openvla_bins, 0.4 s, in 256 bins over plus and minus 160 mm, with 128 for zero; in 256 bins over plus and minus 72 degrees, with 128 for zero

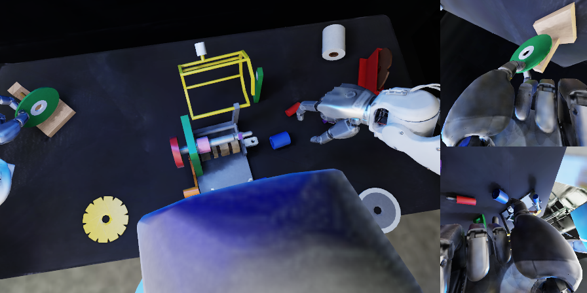R 218 -45 743, -30 38 88, 43 87 -23, 49, tips -52 -65 203, -50 -125 203, -26 -75 100, -5 -78 94, 13 -85 83. L -448 -86 692, 30 -36 89, -86 -51 8, 2, tips -36 90 189, -38 100 190, -25 76 99, -4 78 94, 15 84 84. Camera 814, 0 -26 -97

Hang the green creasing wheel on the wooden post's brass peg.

72 153 72 114 134 127 137 128 128 128 128 128 128 128 128 128 128 128 128 128 128 128 108 115 135 125 133 130 0 128 128 128 128 128 128 128 128 128 128 128 128 128 128 128
